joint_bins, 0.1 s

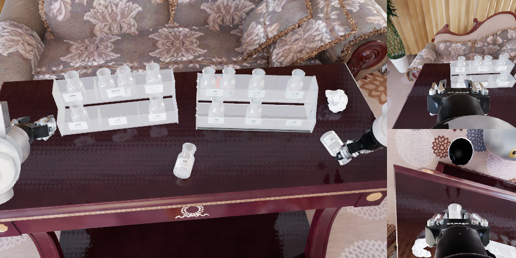R joints 77 49 -148 78 -68 35 29, 579 -427 44, 34 14 -93, -33 94 2, 31. L joints 127 15 -101 -120 -122 23 -54, 582 321 200, 85 7 -53, 8 -100 0, 53. Camera -3 -11 838, 65 -2 -76, -2 -100 1

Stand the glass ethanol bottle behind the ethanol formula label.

135 122 129 135 160 129 103 0 128 128 128 128 128 128 128 134
